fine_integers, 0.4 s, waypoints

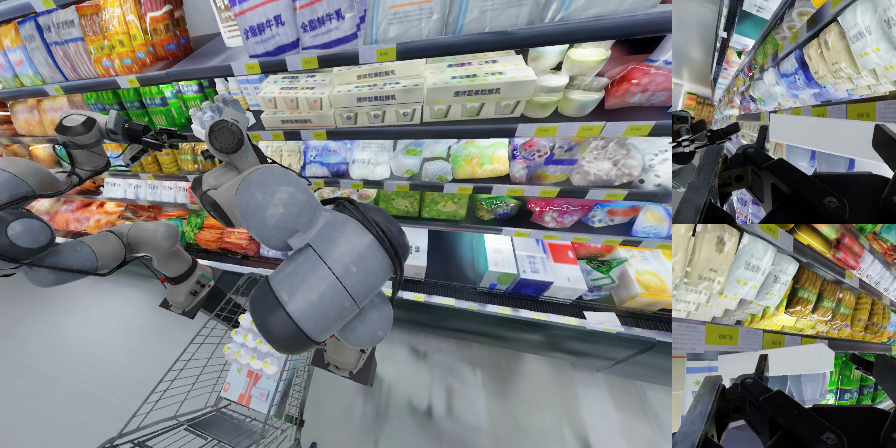R 291 81 30, 52 69 -50, -77 63 8, 88. L 325 315 22, 35 -82 -44, 86 47 -19, 88. Camera -230 -561 442, 55 34 -76, 33 -93 -18
29132,8053,3044,-8771,19695,6018,8800,32544,31451,2210,9826,19001,-8453,8800

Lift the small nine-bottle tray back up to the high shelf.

34595,11615,2583,-10551,18506,6662,8765,37327,33353,2749,8560,17390,-8241,8799
